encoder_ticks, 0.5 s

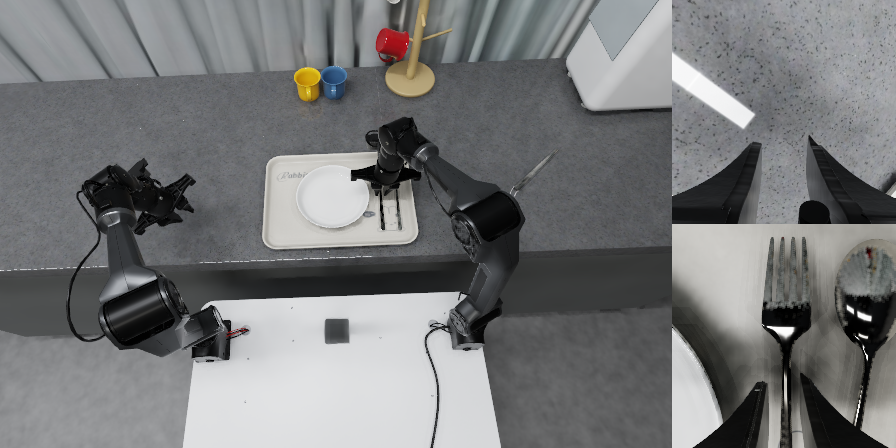R joints 30 100 -82 2 72 29, 321 -128 26, 5 7 -100, -1 -100 -7, 16. L joints 23 75 -60 -16 68 -12, 254 344 82, 25 -17 -95, 60 -75 29, 29. Camera -188 -5 840, 46 0 -89, -5 -100 -2
2385,3191,1112,2068,2862,2380,16,2315,2902,1363,1862,2824,1916,29

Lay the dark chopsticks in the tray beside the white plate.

2294,3085,1154,2045,2866,2396,35,2315,2902,1363,1862,2824,1916,30
